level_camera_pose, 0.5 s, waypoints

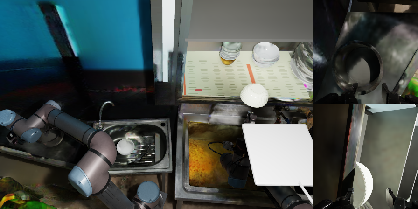R 379 808 540, 17 -72 67, -20 -70 -69, 60. L -724 1153 662, -7 96 27, 22 28 -93, 44. Camera 1340, -2 80 60, 100 2 0
R595702385517428567480430431060 L319788416493596527522528407044

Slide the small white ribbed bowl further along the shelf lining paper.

R590697386516475596437423490068 L319788415493596527522528407044
